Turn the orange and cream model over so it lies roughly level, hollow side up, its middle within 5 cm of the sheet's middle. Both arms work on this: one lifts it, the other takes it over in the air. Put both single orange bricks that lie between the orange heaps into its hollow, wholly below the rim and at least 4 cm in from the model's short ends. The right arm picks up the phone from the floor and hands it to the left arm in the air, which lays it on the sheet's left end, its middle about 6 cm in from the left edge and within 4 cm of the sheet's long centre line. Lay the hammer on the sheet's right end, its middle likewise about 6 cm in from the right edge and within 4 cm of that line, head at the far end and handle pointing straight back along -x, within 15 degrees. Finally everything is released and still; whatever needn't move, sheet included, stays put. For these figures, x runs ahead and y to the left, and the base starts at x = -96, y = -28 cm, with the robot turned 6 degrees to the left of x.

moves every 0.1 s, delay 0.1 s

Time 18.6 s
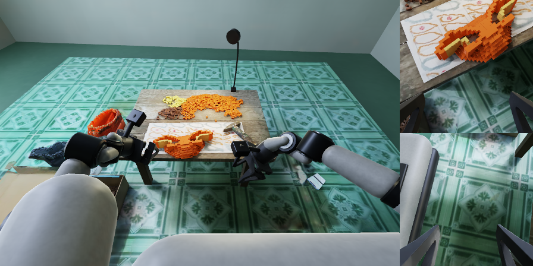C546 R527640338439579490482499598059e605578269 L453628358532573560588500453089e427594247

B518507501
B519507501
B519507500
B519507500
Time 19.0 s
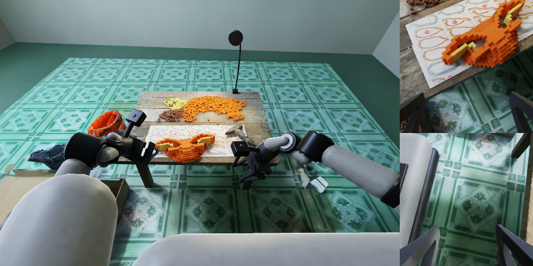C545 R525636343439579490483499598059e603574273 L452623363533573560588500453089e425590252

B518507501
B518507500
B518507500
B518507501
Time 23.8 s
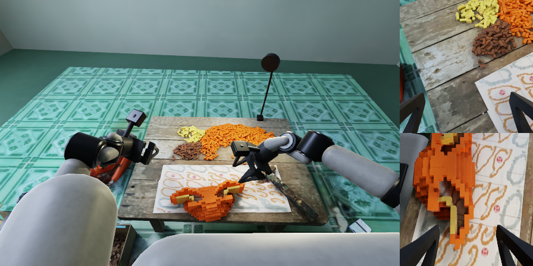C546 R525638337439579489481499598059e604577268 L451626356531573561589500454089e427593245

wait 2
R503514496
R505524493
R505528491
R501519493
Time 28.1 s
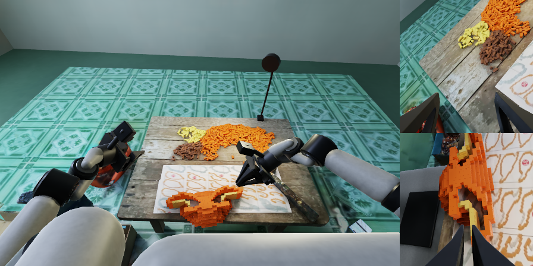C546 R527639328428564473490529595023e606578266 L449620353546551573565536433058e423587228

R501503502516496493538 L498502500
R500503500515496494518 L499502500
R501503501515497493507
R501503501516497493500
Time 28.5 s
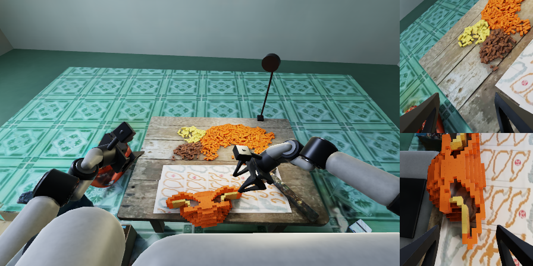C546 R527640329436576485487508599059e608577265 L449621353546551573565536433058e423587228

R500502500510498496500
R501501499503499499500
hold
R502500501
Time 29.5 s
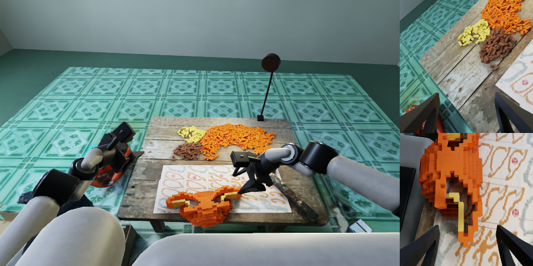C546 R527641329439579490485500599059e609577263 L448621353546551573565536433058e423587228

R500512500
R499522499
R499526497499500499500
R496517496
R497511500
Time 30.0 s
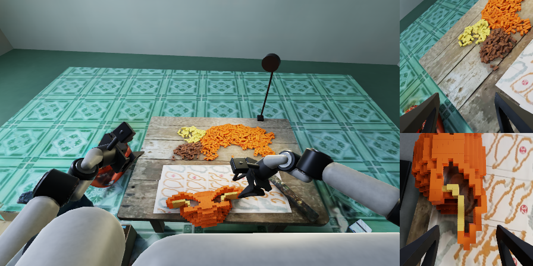C546 R527648329440579490484500599059e607579263 L448621353546551573565536433058e423587228

R499511501
R499512500
R498510499
R497508499
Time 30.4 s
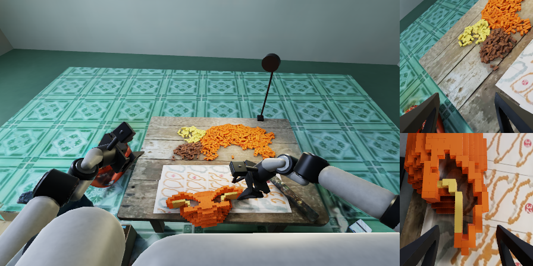C546 R528652329440580491484500599059e605581263 L448621353546551573565536433058e423587228

R497507499
R498508499
R498508499
R498506499
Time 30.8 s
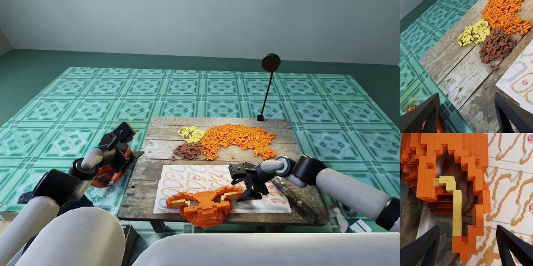C546 R527655329440580491484499599059e604582263 L448621353546551573565536433058e423587228

R498503499500500500460
R499501499500500500460
R498501498500500500465
R498501499500500500483
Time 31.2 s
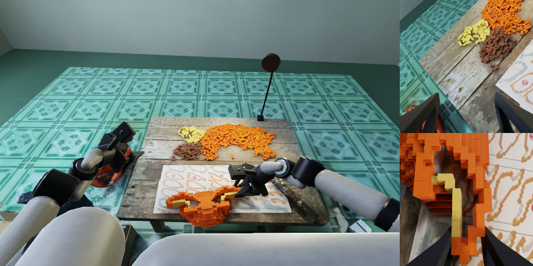C546 R527656329440580491484499599027e604583263 L448621353546551573565536433058e423587228

R499501499500501500483
R499501498500500500483
R499501499
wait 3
R499492500
R499484501
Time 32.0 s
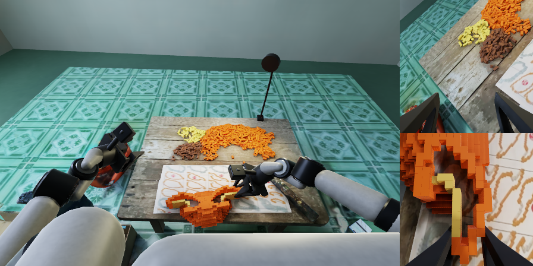C546 R527656329440580491485499599027e604582263 L448621353546551573565536433058e423587228

R499477504
R501475506
R502473508
R501473506
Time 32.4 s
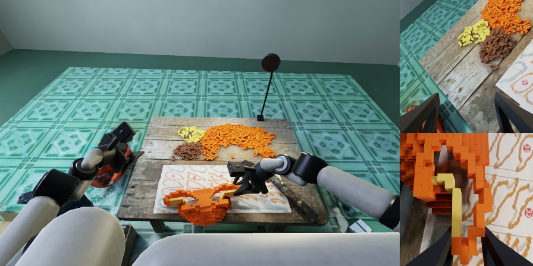C546 R526649329440579491484499599027e606580263 L448621353546551573565536433058e423587228

R502482505
R502490505
R502495503
R502495502
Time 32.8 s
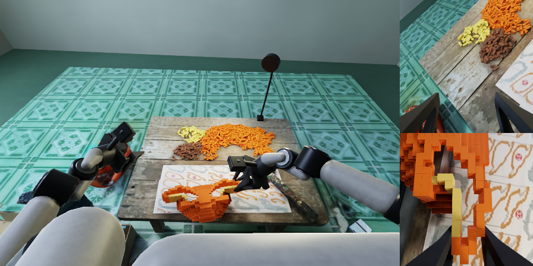C546 R526645329440579491484499599027e607578264 L448621353546551573565536433058e423587228

R502495502
R502495502
R501495503
R500496502
R500498501
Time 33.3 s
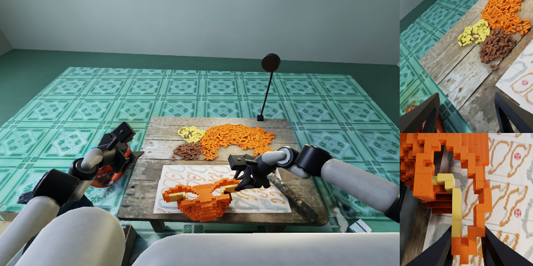C546 R526644330440579491484500599027e607578264 L448621353546551573565536433058e423587228

hold
hold
R500495497493503503490 L504498498505505502500
R499490493486505505490 L507497495510509504500
R500490492484506506490 L509499492511510505500
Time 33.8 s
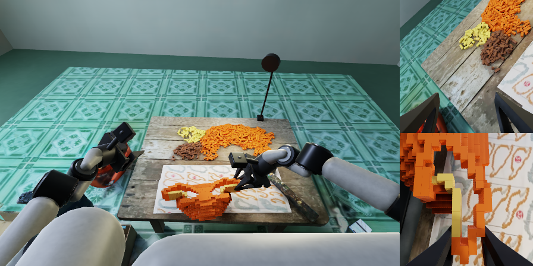C546 R526642328437576485487509599027e607578264 L450619353549547574560543433058e423587228

R499493491483505506490 L509501492511510505500
R500496491483506506490 L510499493511511505500
R500496492483506506490 L510499494511511505500
R499495492483506507490 L510500493511510505500
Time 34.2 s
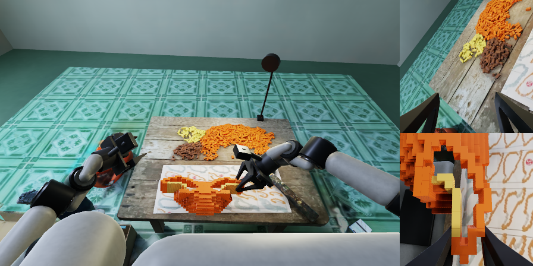C546 R526638325429565473493531595027e607578265 L453618351557539573546559433058e423587227

R498496490482506507490 L509499494512510505500
R498495491483506506490 L510497494512511505500
R498496490483506506490 L509497494512511505500
R498496491482506507490 L509493496513511506500
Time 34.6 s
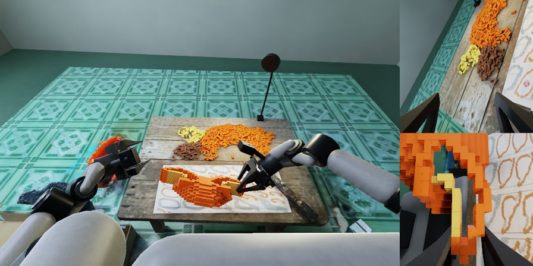C546 R525635322421551466497552585027e606579265 L457619347565532569531572438058e422587228

R499496490482506507490 L509494497512510506500
R498495490482506507490 L510495496512511505500
R498495490482506507490 L510494496513511505500
R498496491482506506490 L509493496513510505500
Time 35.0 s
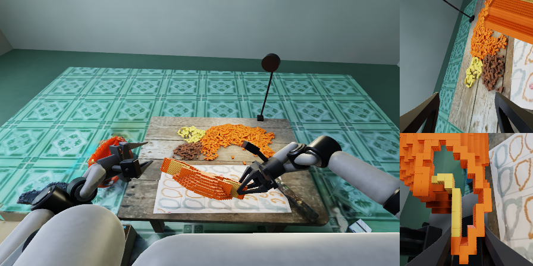C546 R525632318414534462497572570027e605581265 L461618345573527563515584448058e422587231

R498496490482506506490 L509493496512510504500
R498495491483506507490 L510494496512511504500
R499495491483506507490 L509494496513511504500
R499496490482506507490 L510492496513511504500
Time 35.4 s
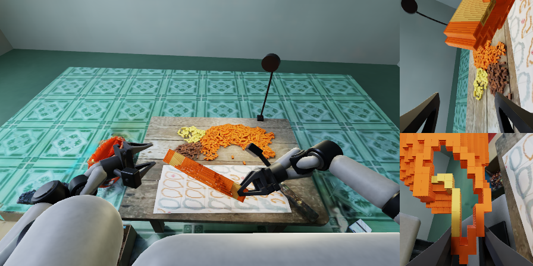C546 R524629315409517463495586551027e605583263 L465617342580522556502592462058e423588236

R498496490482506507490 L510493496512510504500
R498496490482506507490e499502496 L510493496513511504500
R498495491482506507490e500502496 L510494496513511504500
R500498492484505505490 L510494497512509504500
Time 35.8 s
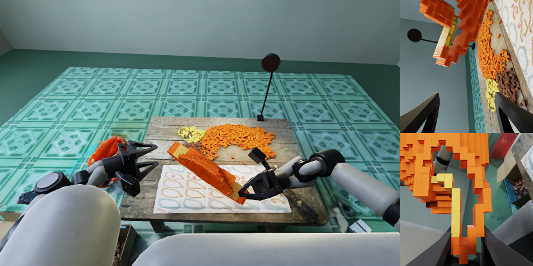C546 R524624312405497469488595529027e604584261 L468616340587519546490597479058e425591240

R500500492486504504490 L509493498510508503500
R500502493487504503490 L507494498508507502500
R500501495488504503490 L505493499508507503500
R501500495488505503490 L505494497509507503500e505503508
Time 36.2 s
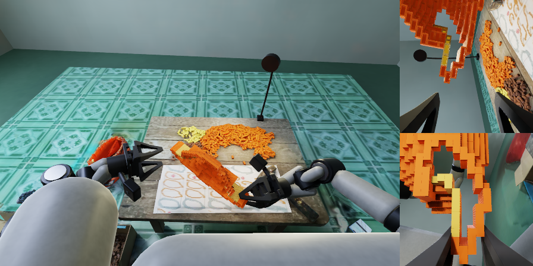C546 R524623309404486475483598512027e604586259 L472615338590519538483598492058e429594244

R500500493488505503490 L506494497509507502500
R500503494493502501490 L505495498505504501500
R500505497 L504493501503502500500
R500504499 L501495501
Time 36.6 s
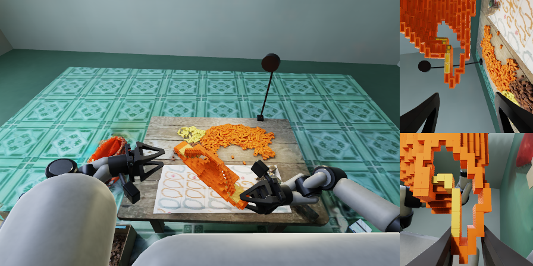C546 R523622308404481480480598502027e604587257 L473615337592519535480598499058e430595246

R500503499 L501495501
R500504499 L501496500
R500504499 L501496500
R501503500 L501497500
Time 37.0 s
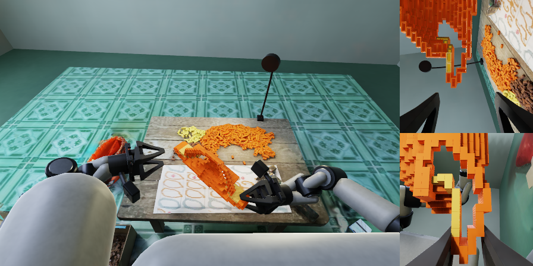C546 R523622308404481480480598502027e604587257 L473615337592519535480598500058e430595246

R501502500 L501497500
hold
hold
hold
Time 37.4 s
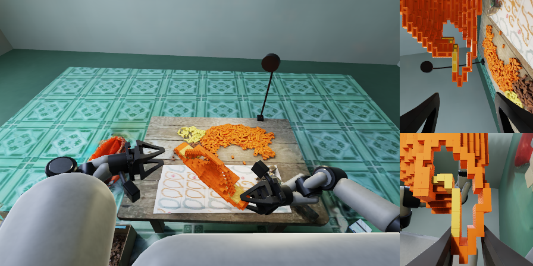C546 R524623308404482480481598502027e604587257 L473614337592518535480598500058e431595246

hold
L512501505
L522501509
L525501510501499500500
L516499508
L512501507
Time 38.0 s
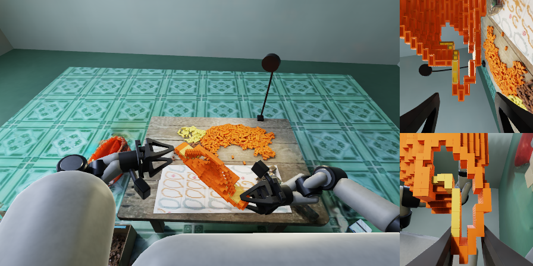C546 R524623308404482480481598502027e604587257 L480614340592518535480598501058e433596248

L511503507
L511502506
L508503505
L507504504
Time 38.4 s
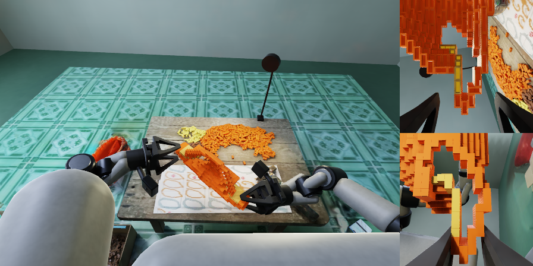C546 R524623308404482480481598502027e604587257 L484614341592518535481598501058e434597249

L507503505
L507503505
L507503505
L505504504
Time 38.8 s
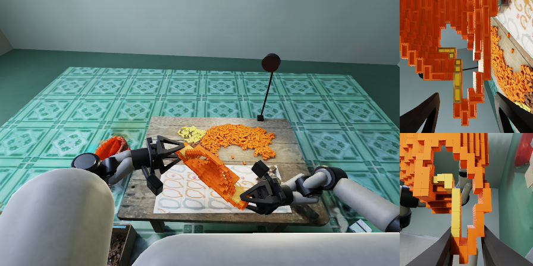C546 R524623308404482480481598502027e604587257 L487615342592517535481598502058e435598250

L503503503500499500460
L500503503500499501460
L500502502500499500464e497497500
L500502502499499500482
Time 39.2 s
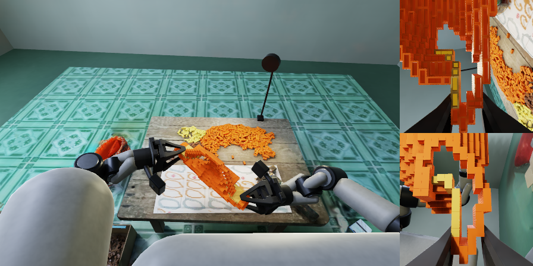C546 R524623308404482480481598502027e604587257 L488615343592518535480598502027e436598250

L500501502499499500482
L500501501500499500482
hold
hold
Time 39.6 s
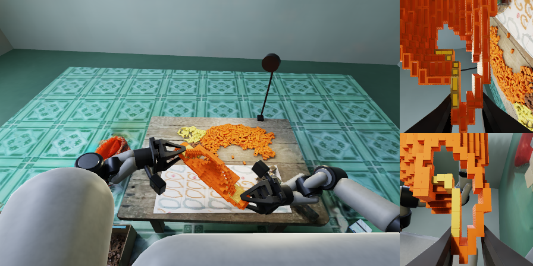C546 R524623308404482480481598502027e604587257 L488615343592518535480598502027e435598250

hold
hold
hold
R499500500500500500529
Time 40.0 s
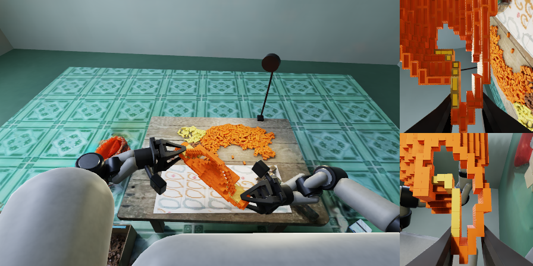C546 R524623308404482481481598502027e604587257 L488615343592518535480598502027e435598250

R499500500500500500529
R500499500500500500523
R500500500500500500505 L500500498
L501499498
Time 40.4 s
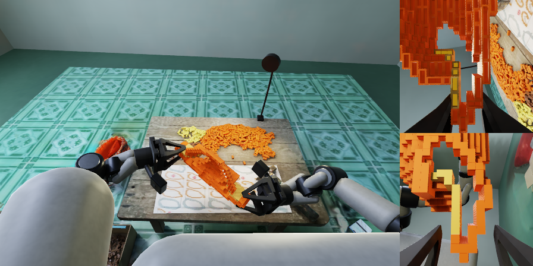C546 R524623308404482481481598502055e604587257 L488615344591518536480598502027e435598250

hold
hold
R514502503
R529505507501500499500
R538507510502501497500
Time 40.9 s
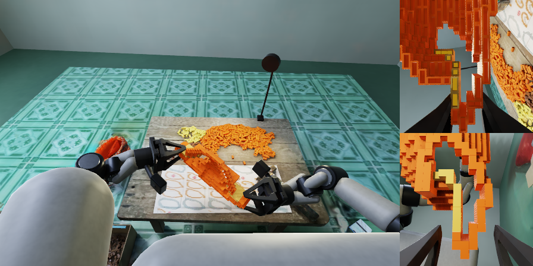C546 R528624309404481480480598502055e605586258 L488615344592518536480598502027e435598250

R525505506
R518502509506501494500
R520502515511501489500
R521502518514501485500 L500503497493497502490
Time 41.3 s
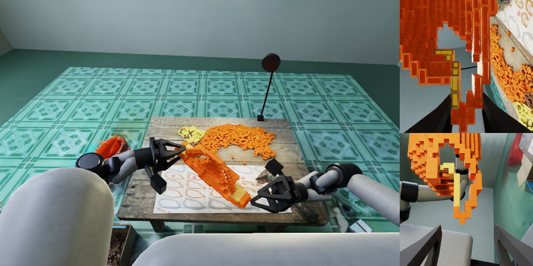C546 R537626312402491480489599509055e608581259 L488615344592518536480598502027e434597249

R516500517514501485500 L500504495486494504490
R511500513514501486500 L499504493484492505490
R511501513514501486500 L499507491484492505490
R511501513513501487500e509485499 L501507491484492505490
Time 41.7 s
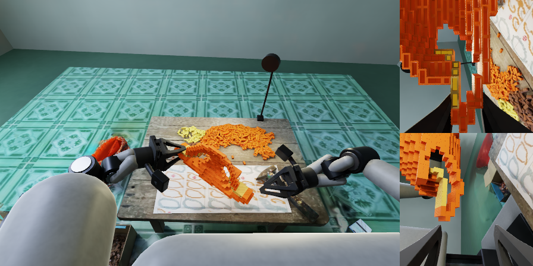C546 R543626319403516482510595531055e612575258 L488616342586531540475595480027e429593244

R511502512512501487500e509485499 L500506492484492505490
R512500514513501486500 L500505491484492504490
R512499515514501486500 L499506492484491504490
R512499515513501486500 L500507492483492504490
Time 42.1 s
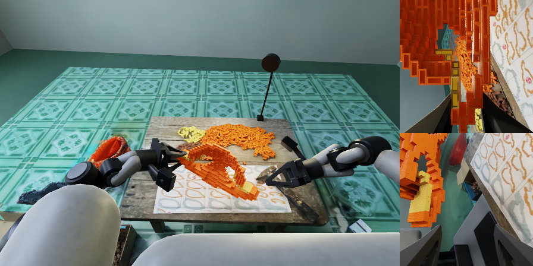C546 R547627325408538489528583548055e615571258 L488619339579546540473585456027e424589239

R511502512512501486500 L500507491483492505490
R511502513513501487500 L500507493484492505490
R512502513513501486500 L501509491484492504490
R512502513513501486500 L501511491484492504490
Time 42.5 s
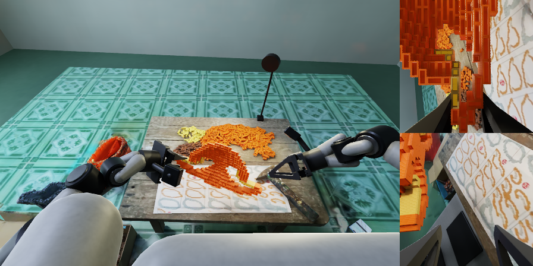C546 R552627331417556499544566561055e618567256 L488623336571561536473570434027e422587235

R511501513513501486500 L501511491484492504490
R512502513513501486500 L501512492484492504490
R512501513513501486500 L501513492484492504490
R512501514513501486500 L502514491484492504490
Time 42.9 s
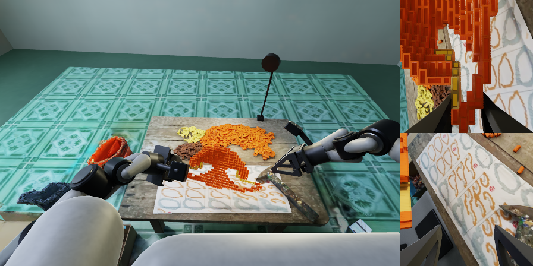C546 R556627337430570513556544570055e619565255 L487629333562573528478551417027e422587235

R512501514513501486500 L502514492484492504490
R512501514513501486500 L502513494485492505490
R511500513513500486500 L500513496485492505490
R511500514514500486500 L500512496485492505490
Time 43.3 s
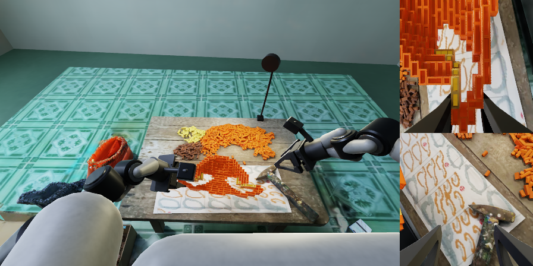C546 R561628343445579528563517576055e620563254 L488637328555582515486527405027e422587237

R511500514514501486500 L499514497486491505490
R506501507507501492500 L498517497486491505490
Re502492502 L498520496485491505490e503499519
Re502491503 L497519499490494504490e501498516
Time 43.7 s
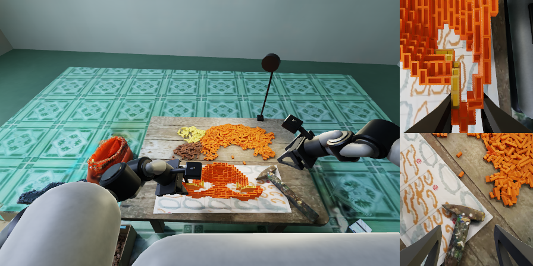C546 R564628347455581538565500576055e620563254 L489644324549587502496504400027e424588242

R503498501 L497515504496497503490
R504499502 L497513504498498502490
R503499502 L500511502
L499508502499499500490
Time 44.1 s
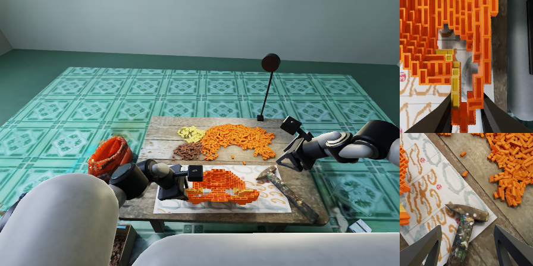C546 R564628346455581537564501576055e620561255 L488650324546589498498499400027e425589245

L499506503
Re502491503 L500505503
Re502490503 L501506502e498497505
L500507502e498496505
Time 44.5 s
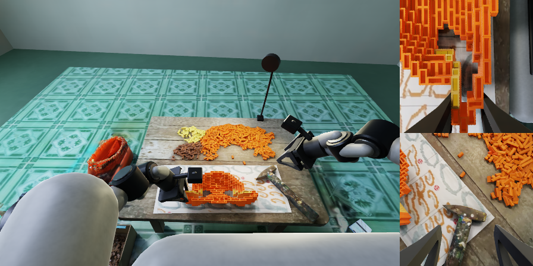C546 R564627347455581538565500576055e620560255 L488653324547588498499499400027e425589245

L499505503
R499501499 L499503502
hold
hold
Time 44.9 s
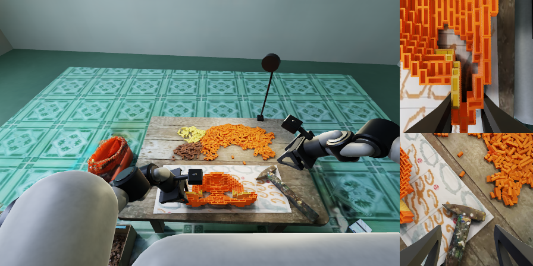C546 R564627347455581538565500576055e621559256 L488655324546589498499499400027e425589246

hold
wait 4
L500501500
L500503500
L500502500500500500524
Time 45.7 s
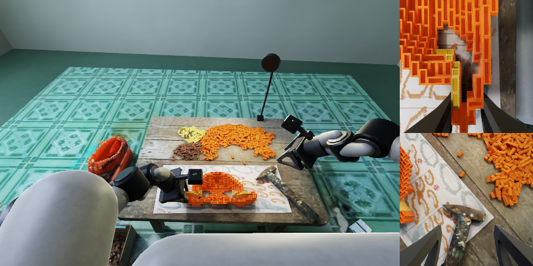C546 R564627347455581538565500576055e621559256 L488655324546589498499499400027e425589246

L500501500500500500524
L500500501500499500519
hold
hold
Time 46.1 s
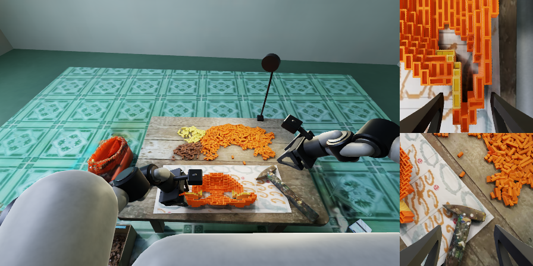C546 R564627347455581538565500576055e620560256 L488655325546589499499499400049e425589246

hold
hold
R493506505499504499467 L499485500
R487513510497508498467 L499470501
R480511512497508499480 L499465501
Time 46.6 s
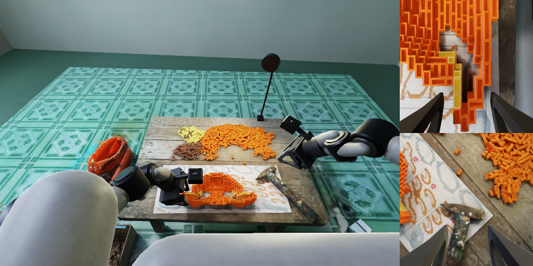C546 R563631348460583538569501572022e618564258 L488650325547588499500499400049e424588247

R480509515498509499500 L490472510501495496500
R480510518498510497500e475529521 L484476517501491493500e490490499
R482510513497508499500e479522518 L486484514501492495500e492490501
R480509514497508499500 L486490512499492494500
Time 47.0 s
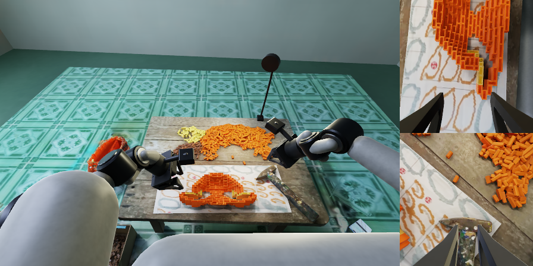C546 R555637352466586538578503563020e609576264 L484639331553585506508502400049e421585247

R481513516496511497500 L481487520501489492500
R481508512498507499500 L484492517501492494500
R478508509498506500500 L490495511500493493500
R487511512497508497500 L489493513500492492500
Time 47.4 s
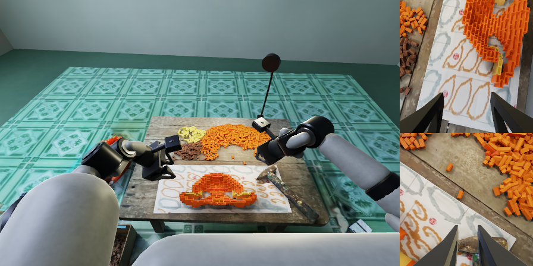C546 R550642357475589538585502553020e598585270 L478634338559579513520501402049e421585246

R483511512497508498500 L485492516501492494500
R488503509499504499500 L493496508501496496500e499499501
R490503506499503500500e479513503 L495496507500497497500e499498501
R495505506498504498500e478514503 L493496508500496497500
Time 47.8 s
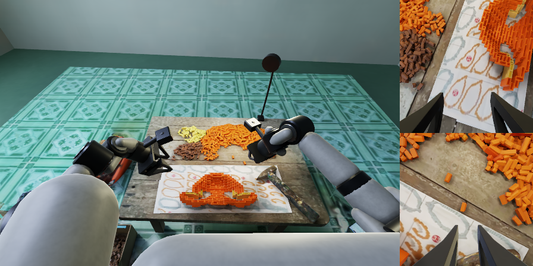C546 R547645361482591538589499546020e589591274 L474632343563575519529501404049e423587246

R488506504498504501500 L491496508500495497500
R490506502498503501500 L494495506500497497500
R495506502498503499500 L495497505500497497500
R496505502499503499500 L494498505500497497500
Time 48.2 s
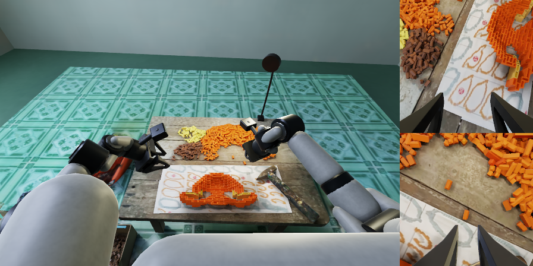C546 R543647362483592535591501542020e582594275 L471630346565573523534500406049e423588246

R495503503499503500500e483509500 L495497505500497498500
R496503503499503500500e482509500 L495498504500498498500
R493504500498502501500 L497498503
R494503498 L497499502e497496501
